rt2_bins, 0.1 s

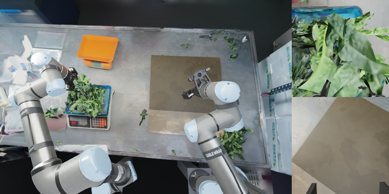R 549 -199 336, 32 19 -93, 50 -86 0, 87. L 606 489 283, 0 0 -100, 100 -8 0, 53. Camera 298 6 1137, 25 6 -97, 1 -100 -5

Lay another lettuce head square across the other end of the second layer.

0 128 128 128 128 128 128 1 128 128 124 128 128 128 99
